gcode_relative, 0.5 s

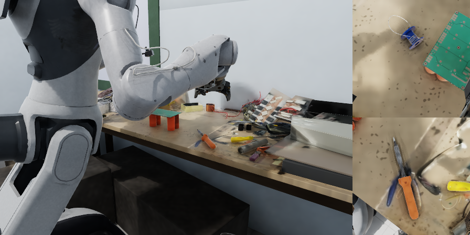R 398 -268 187, 50 51 -70, 72 -69 1, 121. L 422 132 208, 56 -59 -59, -69 -72 6, 121. Camera -342 -875 381, 65 71 -28, 74 -68 0

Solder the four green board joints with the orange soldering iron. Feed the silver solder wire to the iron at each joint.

T1 G91 G1 X-13.2 Y-6.6 Z-6.8 A-1.0 B1.8 C8.0 S120.6
T2 G91 G1 X-7.7 Y-27.2 Z-3.8 A-1.0 B0.2 C-8.2 S120.6
